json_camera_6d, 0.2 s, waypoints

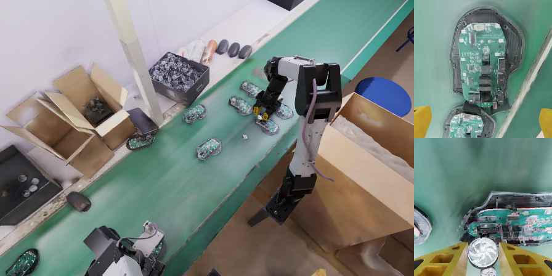R 232 -97 932, -20 65 73, 74 59 -33, 24. L -193 370 654, 1 48 88, 88 42 -23, 90. Camera 811, 0 -47 -88
{"right": {"position": [0.232, -0.097, 0.932], "rotation": [0.645, -0.476, 0.598, 0.739, 0.588, -0.329], "gripper": 0.024}, "left": {"position": [-0.193, 0.370, 0.654], "rotation": [0.479, -0.772, 0.418, 0.878, 0.418, -0.235], "gripper": 0.090}}

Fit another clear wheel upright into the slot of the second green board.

{"right": {"position": [0.232, -0.097, 0.932], "rotation": [0.646, -0.484, 0.590, 0.740, 0.587, -0.329], "gripper": 0.019}, "left": {"position": [-0.193, 0.370, 0.653], "rotation": [0.471, -0.776, 0.419, 0.882, 0.412, -0.228], "gripper": 0.089}}
